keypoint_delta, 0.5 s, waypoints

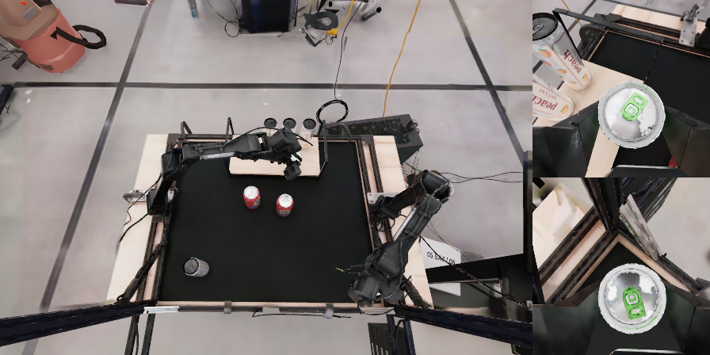R 357 916 -6, 26 91 -32, -78 0 -63, 53. L 111 843 450, 66 71 24, 34 0 -94, 53. Camera 1032, 0 92 40, 100 0 0

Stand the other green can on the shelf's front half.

R499483499490500493513500510 L486524532494501538488501505
